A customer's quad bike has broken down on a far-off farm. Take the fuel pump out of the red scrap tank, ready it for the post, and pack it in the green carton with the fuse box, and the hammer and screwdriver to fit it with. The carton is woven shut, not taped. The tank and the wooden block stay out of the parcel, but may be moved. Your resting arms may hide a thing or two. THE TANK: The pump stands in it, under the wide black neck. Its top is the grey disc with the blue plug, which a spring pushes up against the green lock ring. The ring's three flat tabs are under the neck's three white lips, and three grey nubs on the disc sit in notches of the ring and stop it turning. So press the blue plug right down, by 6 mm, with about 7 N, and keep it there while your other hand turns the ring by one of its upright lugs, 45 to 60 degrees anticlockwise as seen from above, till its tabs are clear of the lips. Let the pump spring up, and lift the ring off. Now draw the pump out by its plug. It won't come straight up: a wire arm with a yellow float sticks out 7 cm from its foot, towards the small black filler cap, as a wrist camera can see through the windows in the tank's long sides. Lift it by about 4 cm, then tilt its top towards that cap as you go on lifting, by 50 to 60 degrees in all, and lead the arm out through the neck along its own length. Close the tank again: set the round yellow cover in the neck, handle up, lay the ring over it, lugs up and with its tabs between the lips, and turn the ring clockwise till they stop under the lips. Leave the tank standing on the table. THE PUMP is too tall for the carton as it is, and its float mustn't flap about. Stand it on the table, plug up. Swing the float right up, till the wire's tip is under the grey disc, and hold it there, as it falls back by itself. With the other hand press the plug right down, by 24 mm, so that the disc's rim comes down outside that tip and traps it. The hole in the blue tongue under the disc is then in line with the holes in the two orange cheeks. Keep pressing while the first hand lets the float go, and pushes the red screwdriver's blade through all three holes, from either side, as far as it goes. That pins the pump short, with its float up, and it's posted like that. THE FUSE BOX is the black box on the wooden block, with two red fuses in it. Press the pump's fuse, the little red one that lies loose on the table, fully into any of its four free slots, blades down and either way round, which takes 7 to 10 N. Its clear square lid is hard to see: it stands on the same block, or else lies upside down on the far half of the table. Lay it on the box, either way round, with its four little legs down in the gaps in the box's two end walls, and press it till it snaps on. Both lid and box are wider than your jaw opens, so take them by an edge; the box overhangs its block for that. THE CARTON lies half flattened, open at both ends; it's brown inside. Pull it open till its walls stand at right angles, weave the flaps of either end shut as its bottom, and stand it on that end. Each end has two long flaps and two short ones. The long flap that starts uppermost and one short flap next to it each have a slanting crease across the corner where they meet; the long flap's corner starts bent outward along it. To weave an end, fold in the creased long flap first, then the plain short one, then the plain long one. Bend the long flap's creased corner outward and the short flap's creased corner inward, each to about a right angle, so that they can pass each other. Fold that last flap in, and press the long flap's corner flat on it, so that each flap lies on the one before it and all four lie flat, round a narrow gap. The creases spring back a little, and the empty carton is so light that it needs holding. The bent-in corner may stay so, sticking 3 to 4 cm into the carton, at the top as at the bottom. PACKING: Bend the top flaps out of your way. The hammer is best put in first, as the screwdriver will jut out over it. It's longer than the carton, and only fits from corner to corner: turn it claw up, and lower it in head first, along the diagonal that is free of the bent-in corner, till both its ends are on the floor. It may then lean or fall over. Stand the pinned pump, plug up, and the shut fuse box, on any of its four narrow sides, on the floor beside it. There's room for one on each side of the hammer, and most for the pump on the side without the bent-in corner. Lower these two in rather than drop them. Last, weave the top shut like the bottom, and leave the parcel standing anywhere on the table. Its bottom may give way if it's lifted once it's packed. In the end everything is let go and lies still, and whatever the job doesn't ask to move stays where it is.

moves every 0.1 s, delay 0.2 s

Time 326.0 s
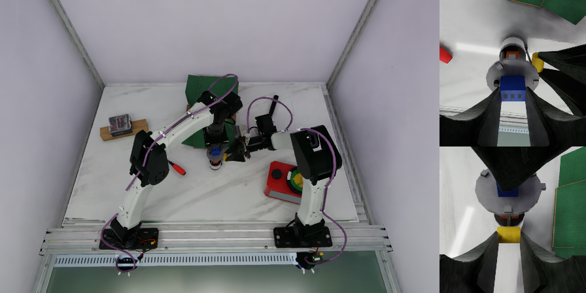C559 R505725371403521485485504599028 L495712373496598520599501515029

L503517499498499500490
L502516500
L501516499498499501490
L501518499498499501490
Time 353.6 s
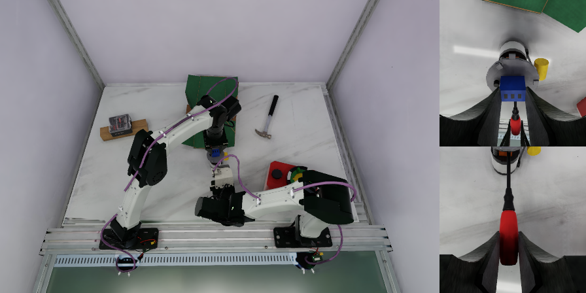C559 R502724339489549586599495515023 L495716374497597522599499515029

R494500509500501504490 L501521494495499503490
R494501510500501504490 L501521493494500504490
R494500510500501504490 L501521492494500504490
R494500511500501504490 L501521492494500504490
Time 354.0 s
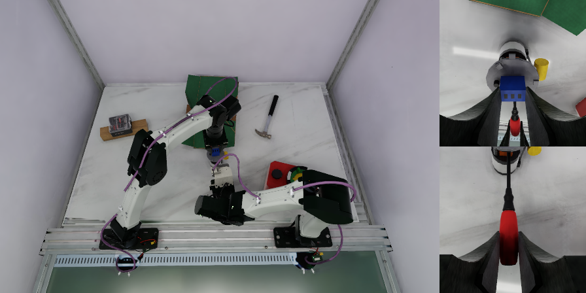C559 R502724340489549586599494516023 L495716375497597523599499516030

R495498510500500504490 L501521492494500504490
R496498509501500503490 L501521492494500503490
R496498511501500503490 L501521491494500504490
R496497512501500503490 L501521492494500504490
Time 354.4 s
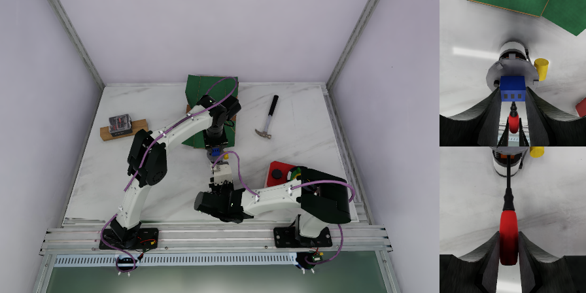C559 R501725342489550586599496515023 L495716375497597523599499516029

R496497511501500503490 L501521492494500504490
R496498511501500503490 L501521492494500503490
R496498511 L501521492494500503490
R496498510502500503490 L501521491494500504490
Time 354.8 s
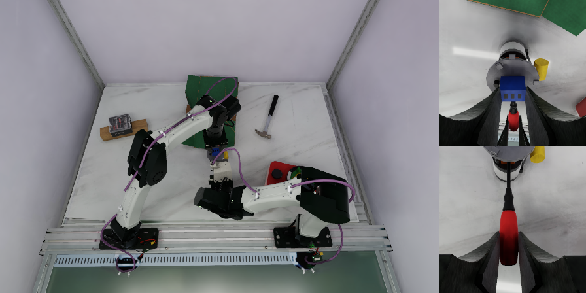C559 R501724344489551585599496515023 L495716375497597523599499516029

R496498511 L501521492494500504490
R496498511 L501521492494500503490
R496498511 L501521492494500504490
R496497511 L501521492494500503490
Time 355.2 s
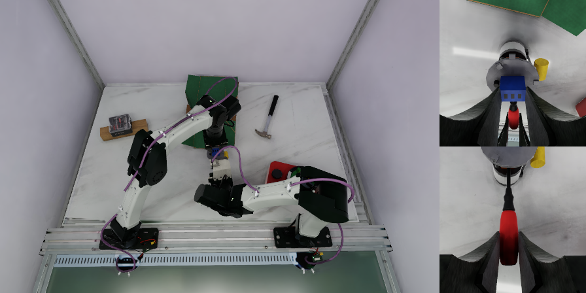C559 R500725346489551586599496515023 L495716375497597523599499516029

R496497511 L501521492494500504490
R496497510 L501521491494500504490
R496498511 L501521492494500504490
R495497512 L501521492494500504490
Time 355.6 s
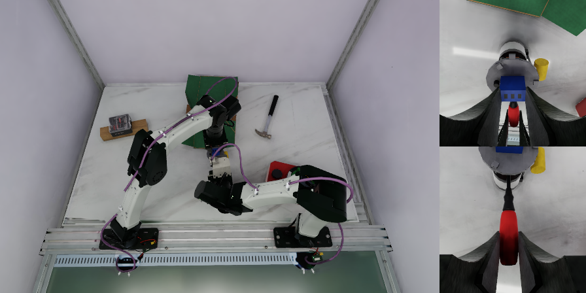C559 R500725348489550586599496515023 L495716375497597523599499516029

R496497511 L501521492494500503490
R495497512 L501521492494500504490
R495497512 L501521492494500504490
R495497511 L501521492494500504490
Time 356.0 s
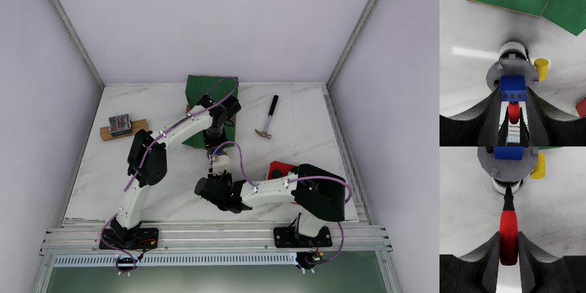C559 R500725350489550586599496515023 L495716375497597523599499516029

R495496512 L501521492494500503490
R495497512 L501521492494500503490
R495497511 L501521492494500504490
R495497509 L501521492494500504490
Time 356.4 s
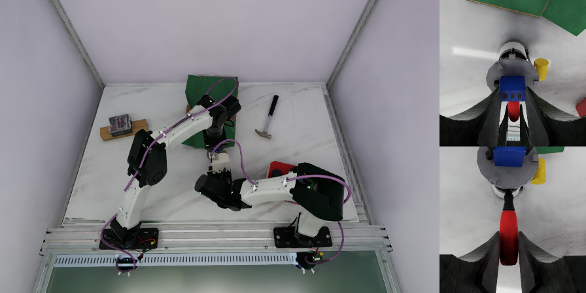C559 R499725353489550586599496515023 L495716375497597523599499516029

R496496506 L501521492494500504490
R496497504 L501521492494500504490
R496497504 L501521492494500503490
R496497504 L501521492494500503490
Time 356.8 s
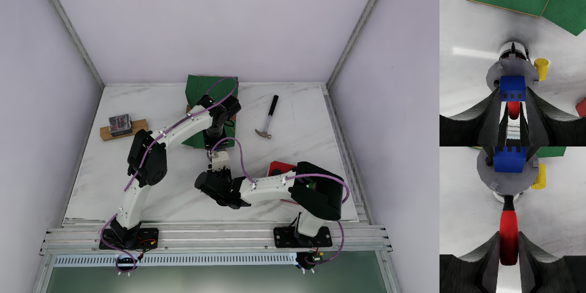C559 R499725354489550586599496515023 L495716375497597523599499516029

R496497504 L501521491494500504490
R496496504 L501521492494500504490
R496497504 L501521492494500504490
R497497503 L500521492494500503490
R497497502 L501521491494500504490
R497497502 L501521492494500504490
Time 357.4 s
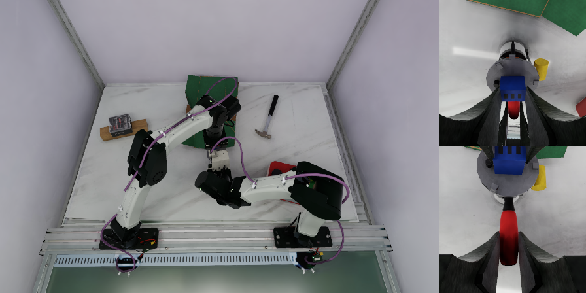C559 R499725355489550586599497515023 L495716375497597523599499516029

R497497501 L501521492494500504490
R497497501 L501521492494500504490
R497497501 L501521492494500503490
R497497501 L500521491494500504490
R497497501 L501521492494500504490
R497497501 L501521492494500504490
R498497501 L500521492494500504490
R498497501 L501521492494500503490
R498497501 L501521491494500503490
R498497501 L501521492494500504490
R498497501 L501521491494500504490
R498497501 L501521492494500504490
R498498501 L501521492494500504490
R498498501 L501521492494500504490
R498498502 L501521492494500503490
R497498504 L500521492494500504490
R497498506 L501521492494500504490
R497498507 L501521491494500504490
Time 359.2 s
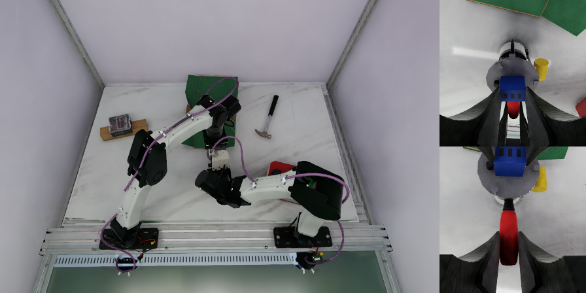C559 R499725355488550586599497515023 L495716375497597523599499516029

R496498508 L501521492494500504490
R496498508 L500521492494500504490
R496498506 L501521492494500504490
R497497506 L501521492494500504490
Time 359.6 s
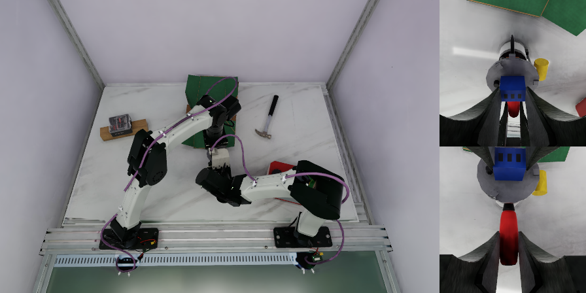C559 R499725356488550586599498516023 L495716375497597523599499516029

R497497505 L501521492494500504490
R497497504 L501521492494500504490
R497497504 L500521492494500504490
R497497505 L501521492494500503490
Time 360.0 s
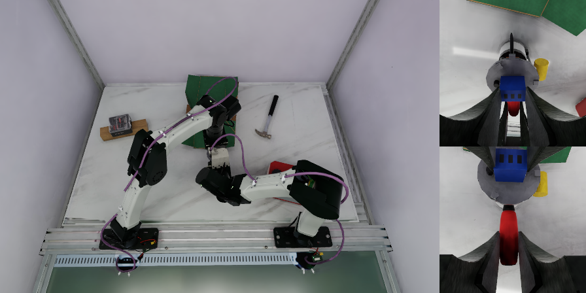C559 R498725357487550585599497516023 L495716375497597523599499516029

R497497505 L501521492494500504490
R497497504 L501521491494500504490
R497497504 L500521492494500504490
R497497504 L501521492494500504490
R497497504 L501521492494500504490
R497497505 L501521491494500504490
R497497504 L501521491494500504490
R498498504 L500517493495500503490
R499498503500501500490 L500513494496500502490
R500499502 L500509496497500502490
R501500502 L500505497498500501490
R502501501 L500501498
R503502501500500499490 L500497500500500500490
R503502501 L500497500
R503502501 L500497500
R503502500 L500498499
R502502500 L500498499
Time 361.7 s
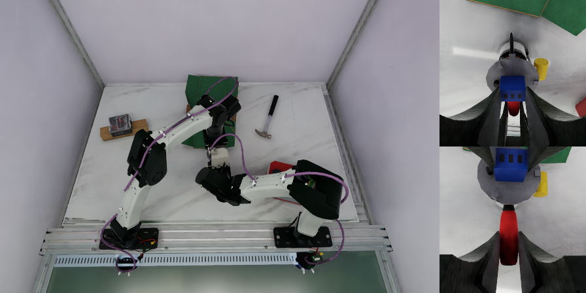C559 R499725357488551585599496516023 L495716375498597524599499516029

R501502498 L499498497
R501502498500500500514 L499498498
R501502498500500500509 L499498498
R501502498500500500508 L499498498
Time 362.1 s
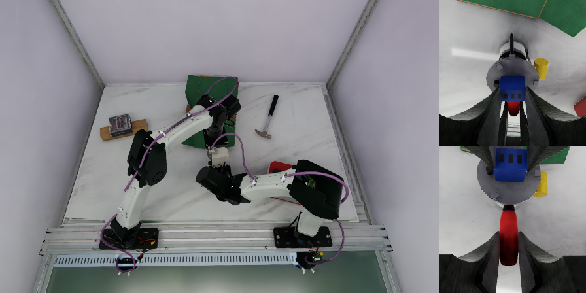C559 R499725357488551585599496516023 L496716375498597524599498516029

R503504497 L499498498
R505505496498500497500 L499499498
R506506496498500497500 L499498498
R506506496498500497500 L499499498
